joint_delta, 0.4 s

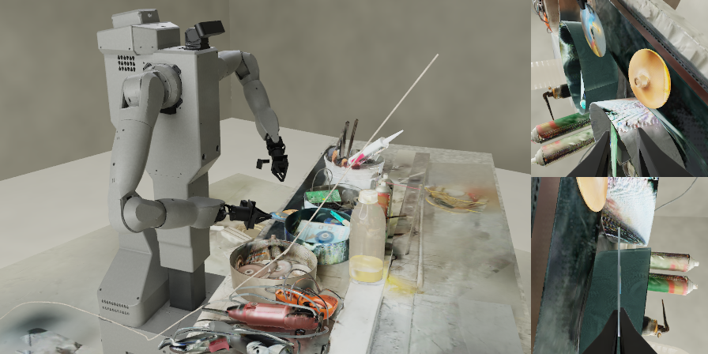R joints -12 -41 78 109 55 -39 -12, 361 45 83, 81 55 -21, 17 12 98, 2. L joints 28 93 -83 -118 -46 -13 -19, 325 311 150, 44 -73 -52, -27 45 -85, 21. Camera 976 -1649 907, -33 88 -34, 94 35 0

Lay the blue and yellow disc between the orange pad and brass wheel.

R508510499482499510490498 L500500500500500500500502
